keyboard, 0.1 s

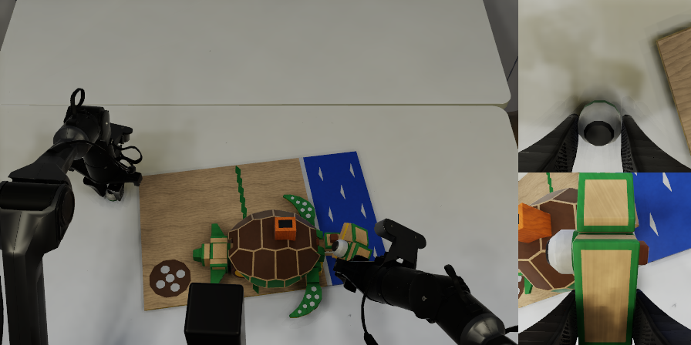R 151 938 462, -40 75 53, 84 53 -11, 31. L -295 1063 705, -1 100 1, 97 1 -26, 27. Camera 1082, 0 82 58, 100 0 0

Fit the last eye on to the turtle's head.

R> a1 r1 w1 k2 e3 j2 x31 L> x27
